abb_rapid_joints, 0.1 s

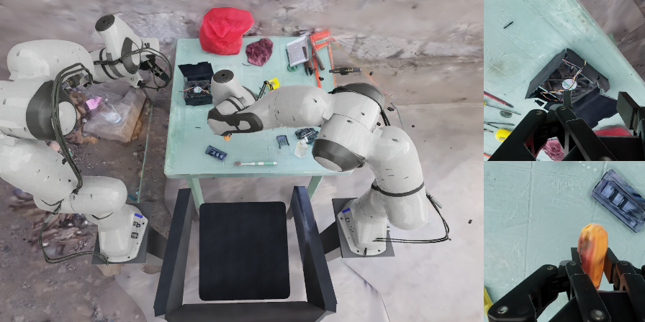R joints 82 33 -29 -106 23 134 33, 358 60 91, -1 2 -100, -13 99 2, 30. L joints -3 -2 -10 -134 -21 148 46, 551 320 232, 24 -24 -94, 70 72 -1, 55. Camera -287 9 1135, 44 -1 -90, -2 -100 0
T_ROB_R: MoveAbsJ [82.3,33.5,-28.8,-105.7,22.9,134.0,32.9], vmax, fine, tool0;
T_ROB_R: g_MoveTo 30.1;
T_ROB_L: MoveAbsJ [-3.0,-1.6,-10.5,-133.9,-20.5,147.8,45.6], vmax, fine, tool0;
T_ROB_L: g_MoveTo 55.1;

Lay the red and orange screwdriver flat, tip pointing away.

T_ROB_R: MoveAbsJ [81.8,42.3,-28.3,-95.8,25.3,131.5,42.9], vmax, fine, tool0;
T_ROB_R: g_MoveTo 0.0;
T_ROB_L: g_MoveTo 54.5;
